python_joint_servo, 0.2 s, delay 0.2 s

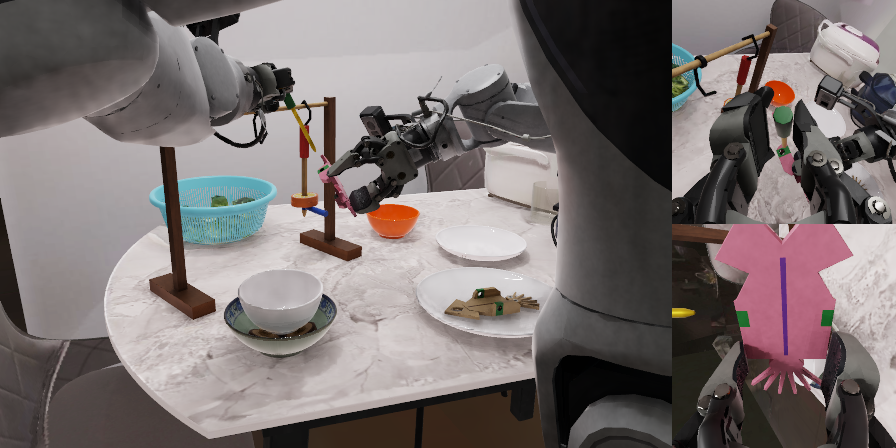R joints -64 -55 41 -117 21 40 4, 407 21 189, 57 65 -49, -12 -53 -84, 60. L joints 39 -25 -27 -109 6 -20 2, 456 94 341, 50 -86 -6, -80 -49 36, 13. Camera -193 560 407, 71 -63 -32, -66 -75 0
right.servo_j([-1.109, -0.954, 0.719, -2.045, 0.374, 0.700, 0.063])
right.gripper.move(0.060)
left.servo_j([0.684, -0.440, -0.468, -1.904, 0.099, -0.356, 0.037])
left.gripper.move(0.013)

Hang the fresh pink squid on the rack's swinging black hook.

right.servo_j([-1.134, -0.985, 0.729, -2.052, 0.378, 0.702, 0.026])
right.gripper.move(0.045)
left.servo_j([0.695, -0.455, -0.461, -1.844, 0.110, -0.435, 0.061])
left.gripper.move(0.000)
